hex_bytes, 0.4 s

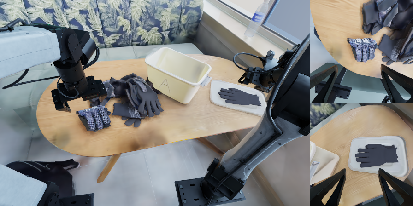R 430 394 501, -5 77 64, 96 22 -19, 76. L -202 404 348, -7 98 16, 88 -1 47, 98. Camera 544, 6 74 67, 100 -8 0

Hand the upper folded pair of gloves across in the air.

77F53F72890A8BE84C37D7B18E29ED83879279A000
